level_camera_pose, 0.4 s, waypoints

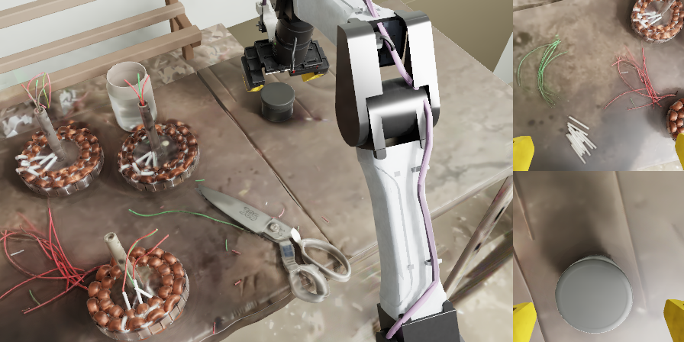R 48 625 703, -9 95 29, 96 1 29, 86. L -405 395 285, -14 88 45, 95 -1 31, 94. Camera 702, 0 78 62, 100 -1 0
R512656426491595529596501529086 L399599321486588545595499531094

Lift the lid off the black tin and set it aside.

R511660425490596526596502529086
